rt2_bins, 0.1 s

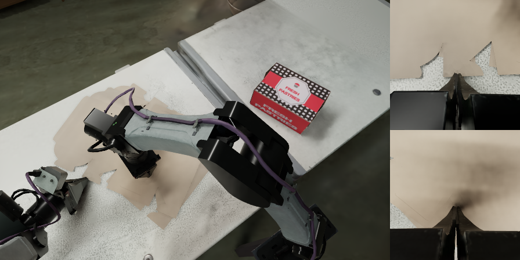R 350 -5 19, 14 3 -99, 9 -100 -2, 0. L 422 150 18, 50 -81 -31, -85 -52 -1, 0. Camera 99 -1 685, 39 -25 -89, -54 -84 0

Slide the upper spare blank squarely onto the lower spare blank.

0 128 128 128 128 128 128 255 130 126 128 128 128 128 255
